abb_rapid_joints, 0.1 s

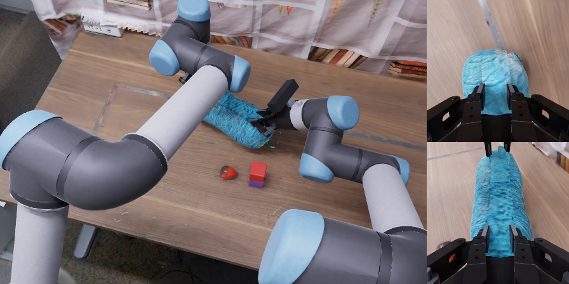R joints -183 -63 103 -147 -49 -65, 659 12 153, 26 64 -72, 93 -37 0, 26. L joints -193 -54 72 -108 -90 -82, 735 207 149, 0 0 -100, 93 -37 0, 27. Camera 25 -17 1132, 47 12 -87, 24 -97 0
T_ROB_R: MoveAbsJ [-182.9,-63.5,102.9,-146.9,-49.2,-64.7], vmax, fine, tool0;
T_ROB_R: g_MoveTo 26.3;
T_ROB_L: MoveAbsJ [-193.4,-53.8,71.5,-107.6,-89.9,-81.9], vmax, fine, tool0;
T_ROB_L: g_MoveTo 27.0;

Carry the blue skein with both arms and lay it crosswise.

T_ROB_R: MoveAbsJ [-184.3,-62.9,101.9,-143.2,-47.8,-69.3], vmax, fine, tool0;
T_ROB_R: g_MoveTo 0.0;
T_ROB_L: MoveAbsJ [-194.2,-54.2,72.2,-107.8,-89.9,-84.7], vmax, fine, tool0;
T_ROB_L: g_MoveTo 0.1;
